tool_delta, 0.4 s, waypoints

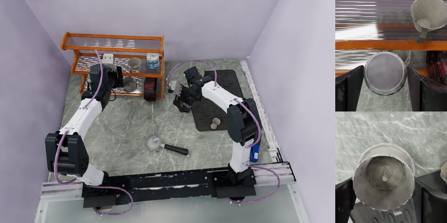R 77 878 491, -53 84 12, 23 1 97, 75. L -257 745 572, 6 40 91, 100 0 -6, 62. Camera 957, 0 89 45, 100 0 0

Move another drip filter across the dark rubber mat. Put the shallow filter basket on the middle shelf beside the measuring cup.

R514496494504503497484 L514483508500504500482
